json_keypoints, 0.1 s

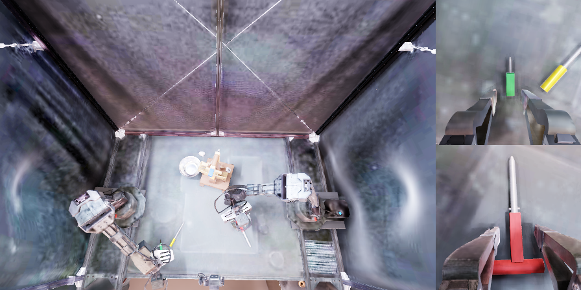R -88 -127 17, -65 -31 -70, -44 90 1, 37. L -201 261 17, 19 4 -98, 25 -97 1, 30. Camera -165 3 1142, 42 -1 -91, 1 -100 1
{"right": {"points": [-10.7, -90.5, 101.2, -75.9, -152.9, 17.3, -100.6, -102.1, 17.7]}, "left": {"points": [-223.8, 256.2, 134.5, -194.6, 237.0, 17.0, -206.9, 285.2, 16.7]}}

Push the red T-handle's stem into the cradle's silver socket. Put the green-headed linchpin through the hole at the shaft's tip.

{"right": {"points": [-10.7, -90.4, 101.3, -75.9, -152.9, 17.3, -100.6, -102.0, 17.7]}, "left": {"points": [-220.6, 253.6, 133.6, -190.4, 234.2, 16.3, -203.6, 283.2, 15.8]}}
